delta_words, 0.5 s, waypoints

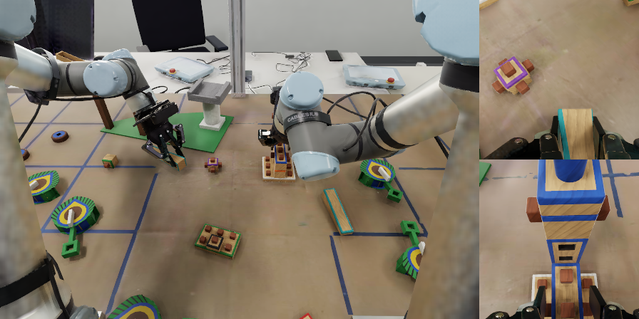R 116 495 610, 2 85 52, 100 1 -4, 46. L -189 535 596, 41 86 -30, -62 2 -79, 32. Camera 587, 0 67 75, 100 1 0

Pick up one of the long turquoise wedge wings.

R open 1 L right 62 up 38 near 7 tipaway 18 cw 24 tipright 21 close 32
